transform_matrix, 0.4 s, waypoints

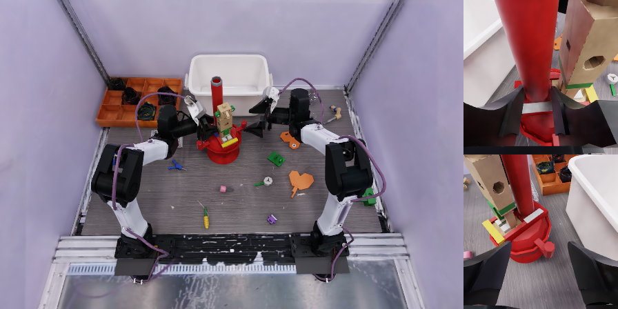R 425 -67 185, 25 96 -14, 97 -25 -1, 86. L 416 57 168, 41 -91 -9, -91 -41 -2, 38. Camera -171 7 968, 49 -1 -87, -1 -100 0
right matrix: 0.044 0.968 0.247 0.425 0.134 -0.251 0.959 -0.067 0.990 -0.009 -0.141 0.185; gripper: 0.086
left matrix: 0.022 -0.914 0.405 0.416 -0.092 -0.406 -0.909 0.057 0.996 -0.017 -0.093 0.168; gripper: 0.038

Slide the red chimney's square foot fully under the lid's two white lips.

right matrix: 0.308 0.860 0.407 0.432 0.125 -0.461 0.879 -0.092 0.943 -0.220 -0.250 0.164; gripper: 0.080
left matrix: 0.042 -0.913 0.406 0.419 -0.093 -0.408 -0.908 0.061 0.995 0.000 -0.102 0.167
